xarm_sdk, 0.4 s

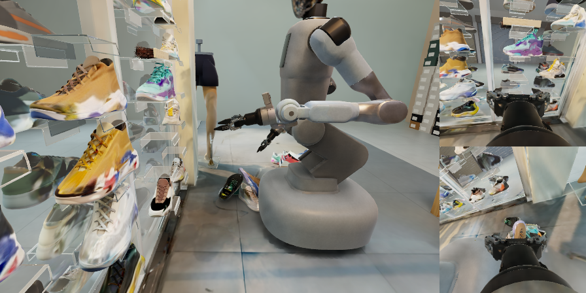R 143 -389 304, 64 35 -69, 9 -92 -39, 103. L 422 212 622, 96 -13 -24, -13 -99 2, 103. Camera 391 1147 831, 1 -95 -30, -100 -2 0
right.set_servo_cartesian([142.9, -388.8, 304.4, -150.2, -37.8, -14.0])
right.set_gripper_position(850)
left.set_servo_cartesian([422.0, 211.5, 621.7, 174.3, -76.2, -1.8])
left.set_gripper_position(850)

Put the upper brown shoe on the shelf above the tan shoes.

right.set_servo_cartesian([96.7, -393.2, 216.4, -149.4, -30.7, -15.4])
